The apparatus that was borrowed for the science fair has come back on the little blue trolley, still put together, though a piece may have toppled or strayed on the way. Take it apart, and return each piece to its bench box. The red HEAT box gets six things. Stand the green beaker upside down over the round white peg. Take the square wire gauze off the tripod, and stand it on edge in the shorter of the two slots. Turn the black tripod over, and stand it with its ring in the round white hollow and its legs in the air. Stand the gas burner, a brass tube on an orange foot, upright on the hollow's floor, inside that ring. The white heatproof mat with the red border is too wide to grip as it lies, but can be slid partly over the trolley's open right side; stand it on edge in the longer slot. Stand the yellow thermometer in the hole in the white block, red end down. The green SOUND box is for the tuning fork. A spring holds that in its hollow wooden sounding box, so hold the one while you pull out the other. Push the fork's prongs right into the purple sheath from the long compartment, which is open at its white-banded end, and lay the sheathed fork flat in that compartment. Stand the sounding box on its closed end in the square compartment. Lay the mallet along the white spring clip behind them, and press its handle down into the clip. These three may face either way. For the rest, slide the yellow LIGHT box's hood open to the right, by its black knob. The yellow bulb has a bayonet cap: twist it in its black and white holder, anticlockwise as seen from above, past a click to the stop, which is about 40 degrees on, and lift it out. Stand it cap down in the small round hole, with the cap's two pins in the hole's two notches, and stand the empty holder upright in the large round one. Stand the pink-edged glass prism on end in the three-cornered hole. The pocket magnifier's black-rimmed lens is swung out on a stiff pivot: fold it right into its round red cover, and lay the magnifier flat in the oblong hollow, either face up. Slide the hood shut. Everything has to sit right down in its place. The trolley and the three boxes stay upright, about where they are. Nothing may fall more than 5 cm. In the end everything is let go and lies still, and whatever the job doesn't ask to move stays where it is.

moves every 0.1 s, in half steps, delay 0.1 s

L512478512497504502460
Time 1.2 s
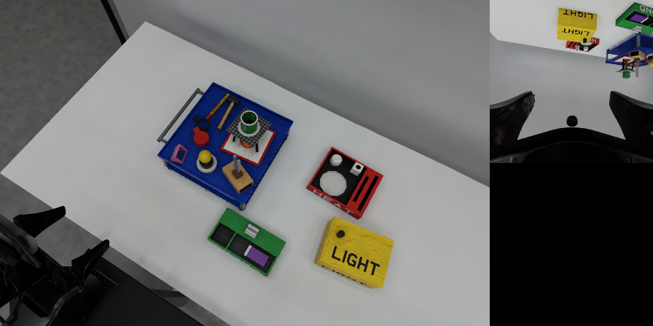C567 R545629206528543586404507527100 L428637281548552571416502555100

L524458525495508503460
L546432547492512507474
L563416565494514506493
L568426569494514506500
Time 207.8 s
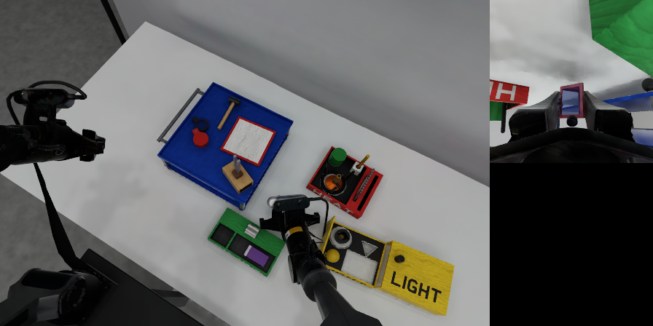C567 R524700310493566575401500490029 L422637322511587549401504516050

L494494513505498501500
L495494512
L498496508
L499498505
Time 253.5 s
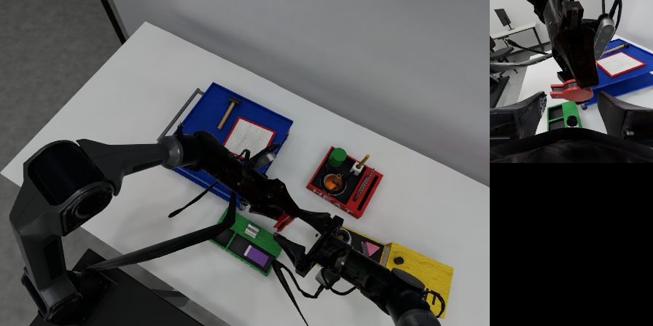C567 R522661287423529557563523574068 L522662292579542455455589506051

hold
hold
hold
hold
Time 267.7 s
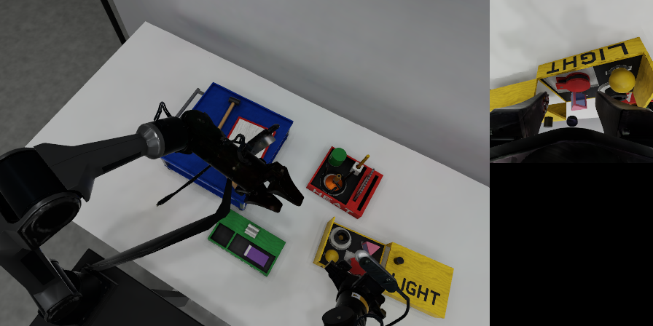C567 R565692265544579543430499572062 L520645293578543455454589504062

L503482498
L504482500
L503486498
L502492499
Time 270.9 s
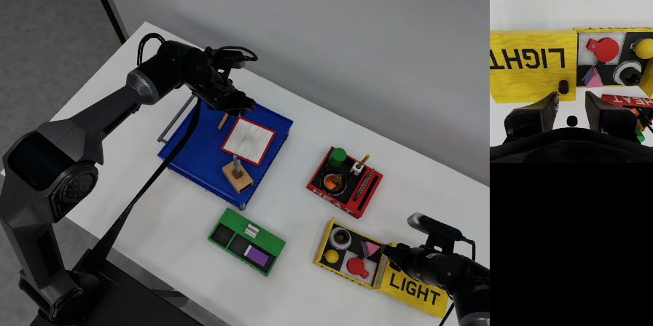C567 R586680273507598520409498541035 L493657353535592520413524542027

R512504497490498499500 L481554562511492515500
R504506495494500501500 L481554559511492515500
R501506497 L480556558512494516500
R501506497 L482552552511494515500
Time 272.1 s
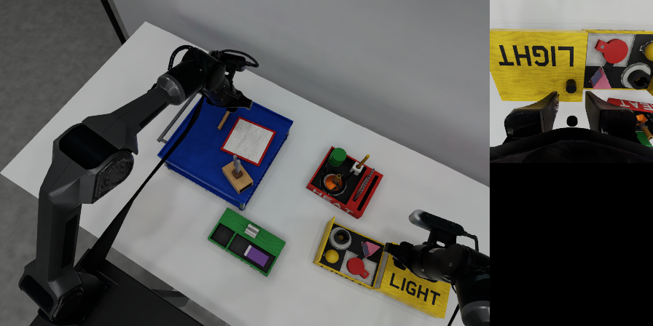C567 R588681272507599515408501540035 L488673368516594530408503540027

L492524518
L494518517
L496514516
L497512515
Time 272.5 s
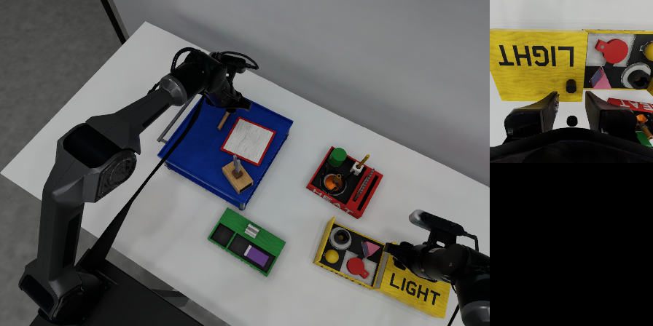C567 R588681272507599515408501540035 L487675368514594530408500540027

L497512515
L497510515
L495508512
L498504508
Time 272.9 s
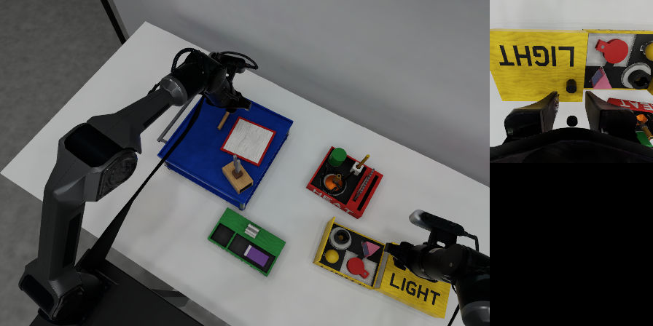C567 R588681272508599515408501540035 L487676370514594531408500540027

L500502504
hold
hold
hold
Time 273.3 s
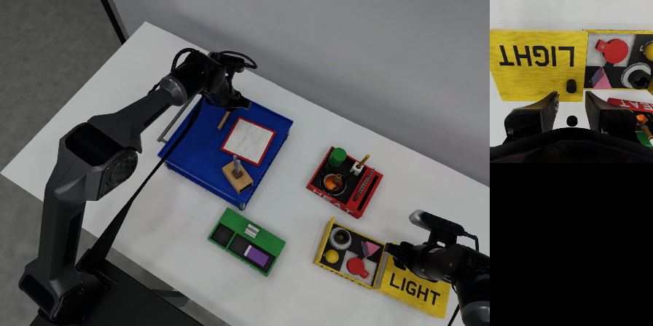C567 R588681272507599515408501540035 L487676370514594532408500539027

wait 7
R498516501
R498530501500502500500
R498536501
R497536499
R496530500
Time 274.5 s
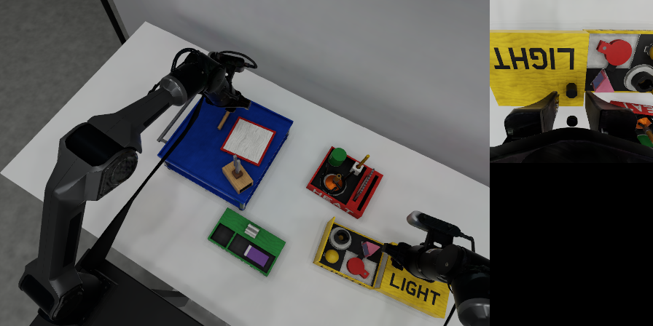C567 R588684272507599514409501541035 L487676370514594532408500539027

R497524502
R498522504
R498520504
R495516503
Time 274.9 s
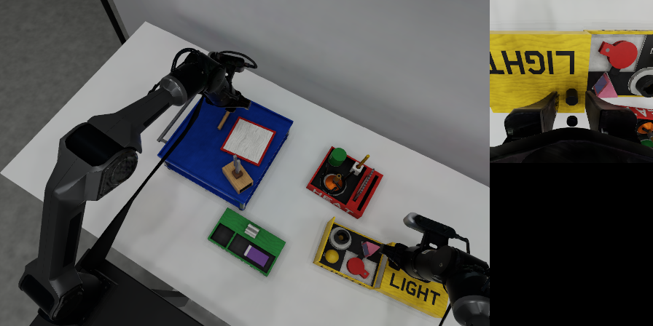C567 R588688273507599514409501541035 L487676370514594532408500539027

R497508502500500500495
R500502500500502500495
R500500500500502500494
hold
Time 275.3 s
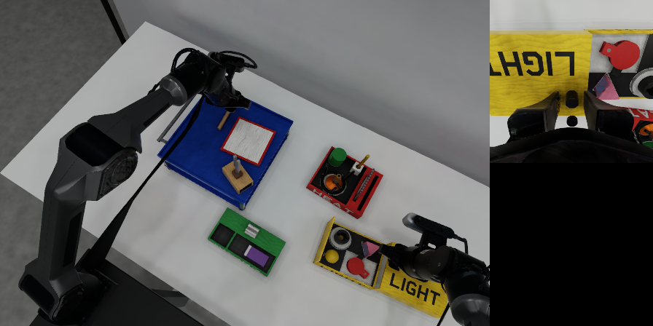C567 R588689273507599514409501542030 L487676370514594532408500539027

hold
hold
hold
hold
R498500501499498498473
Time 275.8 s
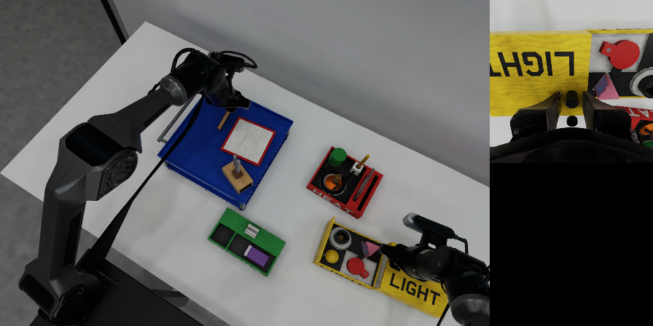C567 R588689273507599514409501542027 L487676370514594532408500539027

R498500501499498498473
R500500500500498500485
R502500499500500500485
R500500500500498500485
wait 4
R483500507
R468500516
R443498526
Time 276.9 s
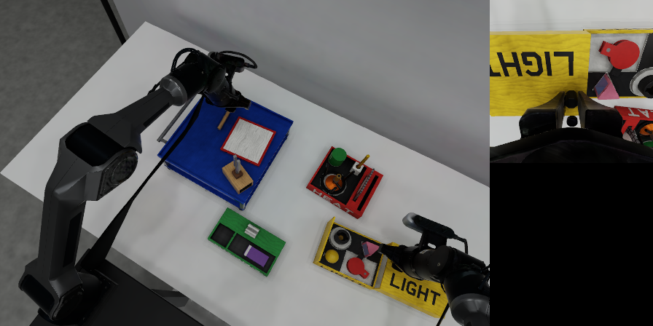C567 R588689273508599514409501542016 L487676370514594532408500539027

R427496533
R418496538
R418496538
R418496538
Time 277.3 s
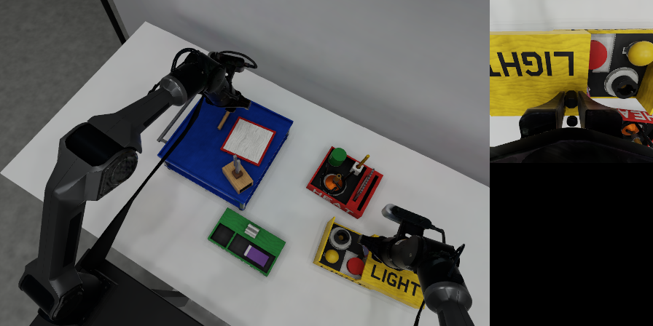C567 R576689278507599514409501542016 L487676370514594532408500539027

R425496534
R445496525
R457496521
R462496518
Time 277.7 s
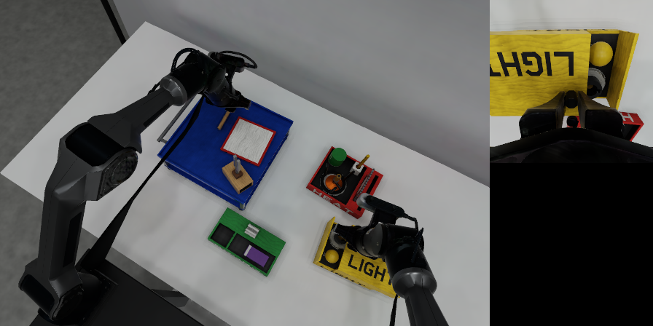C567 R565689283508599514409501542016 L487676370514594532408500539027

R463496517
R470496515
R478496510
R483496507
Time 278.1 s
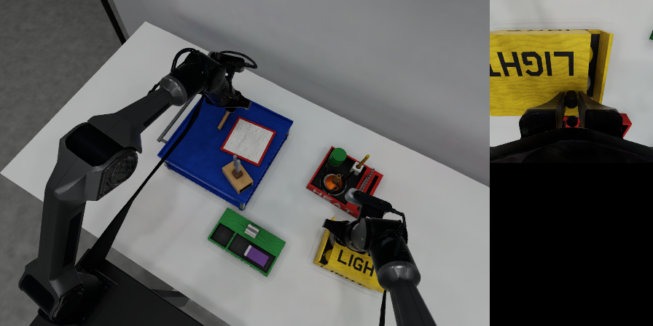C567 R559689286508599514409501542016 L487676370514594532408500539027

R486496508
R483496507
R483496507
R486496508
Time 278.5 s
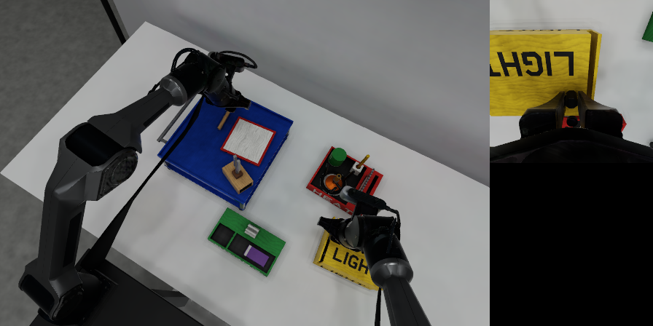C567 R557689287508599514409501542016 L487676370514594532408500539027

R491498505
R499500503
hold
hold
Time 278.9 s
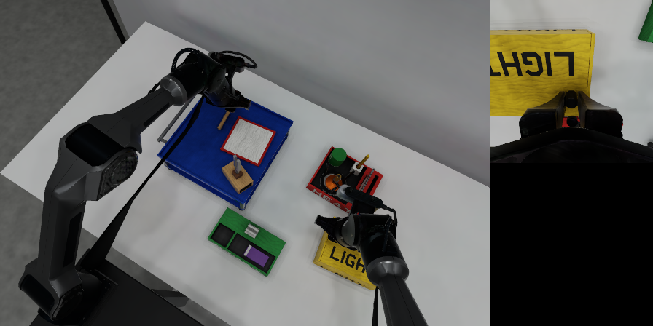C567 R556689288508599514409501542016 L487676370514594532408500539027

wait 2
R501500502500500500519 L506522503500502500500
R501500502500500500519 L514542508499506498500
R497480499503500501514 L513550511499506498500
R494464497 L512544512
R493456495 L507528512
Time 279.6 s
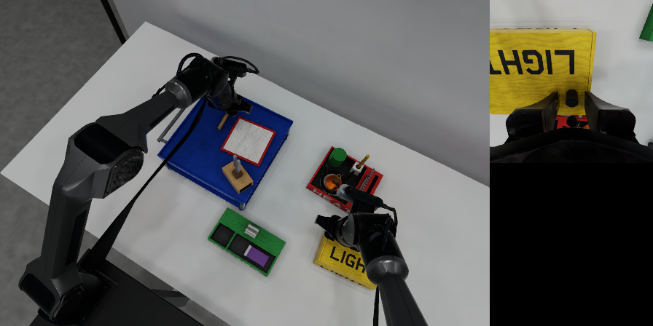C567 R556688288508599514409502542033 L488682371514594531409500541027

R493454495 L503512510
R494458497 L501502509
R494464497 L498498508502498499500
R494468497 L498498508
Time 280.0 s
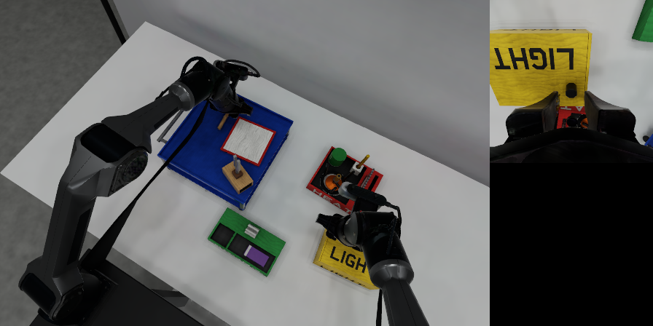C567 R555683287509599514409502542033 L489685372514594531409500542027

R494472497 L497500506
R495484496 L495500503
R498494497501502502500 L495502503
R500502496 L495502503
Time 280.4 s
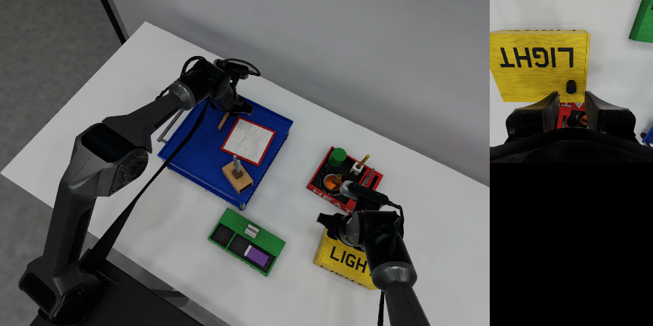C567 R555681287509599514409502542033 L489685372515594531409500542027

R500500496 L495502503
R498500497 L497502502
R498500497
R498500497
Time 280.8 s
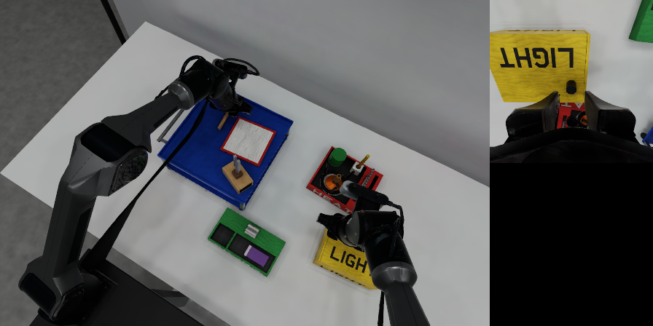C567 R555681287509599514409502542033 L488685373514594531409500541027

R498500497
R498500497
hold
hold
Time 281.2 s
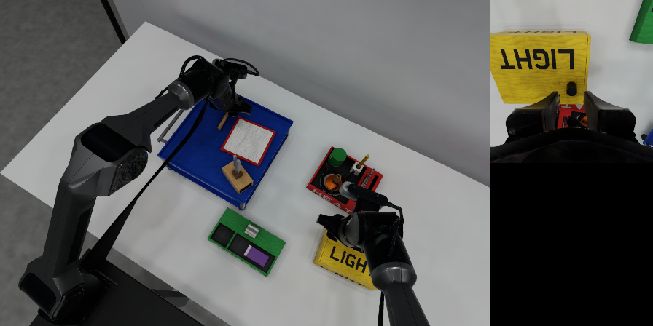C567 R555681286509599513409502542033 L488685373514594531409500541027

R498496501
R498496501
hold
hold
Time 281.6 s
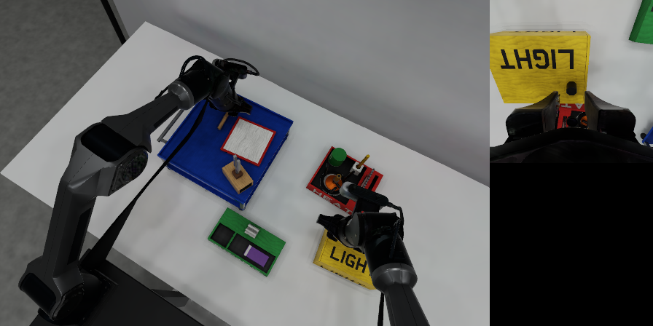C567 R555681286509599514409502542033 L488685373514594531409500541027

hold
hold
L500500500502500499473
L500500500502500499473
L500500500500500500488
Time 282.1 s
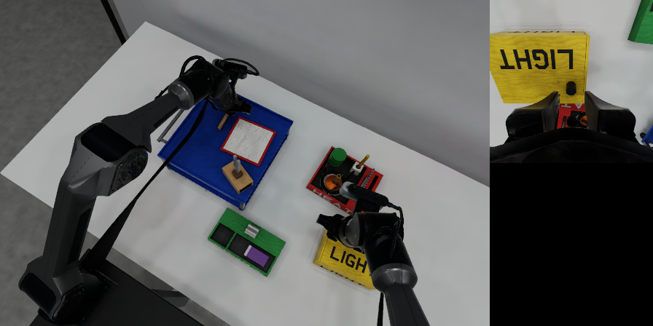C567 R555681286508599514409502542033 L488685373514594532409500541010

L499500498500500500493
L498498497500500500493
L498500497500500500493
hold
hold
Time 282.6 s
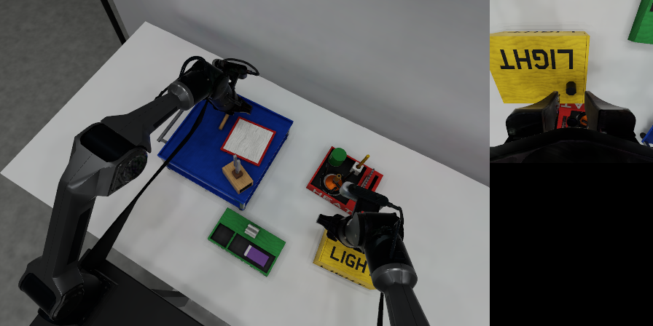C567 R555681286508599514409502542033 L489685373515594532409500541008

hold
hold
hold
R509480488 L497470490497500499493
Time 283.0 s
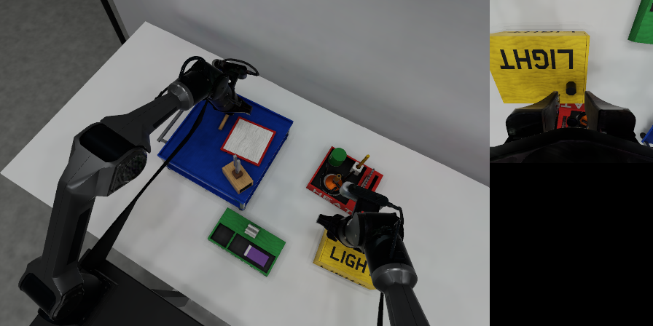C567 R555681286508599514409502542033 L488685373515594532409500541008

R517460474504502500500 L495442480496502498493
R532432451508502498500 L496412458494504497493
R543416435510502497500 L501392442493506492493
R549412425512504497500 L503388426491510489493
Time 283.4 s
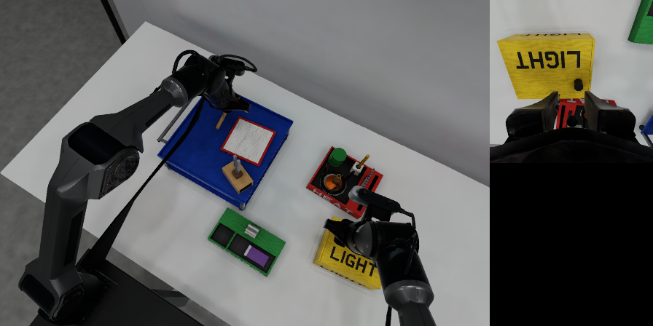C567 R558673282509598518410500543033 L487677369515594530409502540008

R551414417512506497500 L506392415490512487493
R553420409511506496500 L508400407492518486493
R554424406510508494500 L510408402494522485493
R549438414510508494500 L514424404495528487493
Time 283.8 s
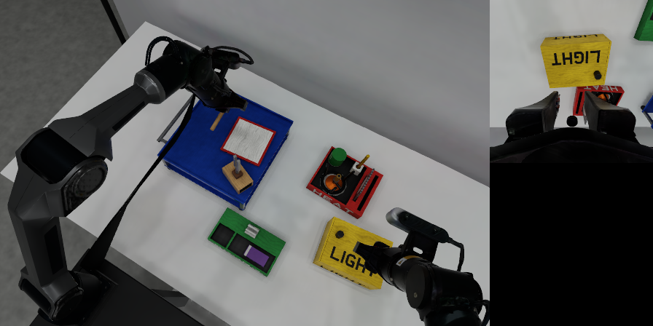C567 R567657268512596526412498547033 L487659356523594524411511545008

R543452422508508493500 L517436409497528488493
R538460429508508493500 L517446414498530489493
R523476452504504495500 L514464441498522492493
R525476451504506495500 L515468443499524494493
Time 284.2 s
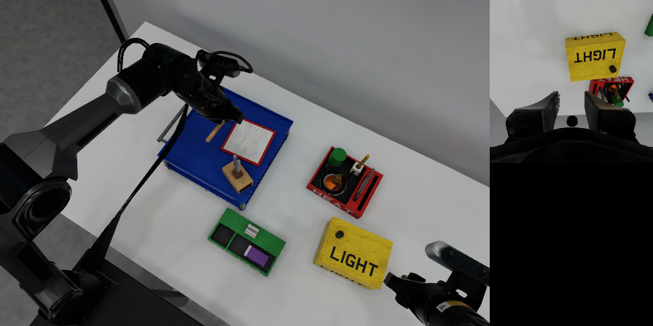C567 R574648256517593532415498552033 L488649343533593519419517556008

R530474443504508495500 L516468435500528493493
R537468432508512493500 L517464423502532492493
R524478454504508495500 L517472442500524493493
R523478452504508495500 L517476446502526492493
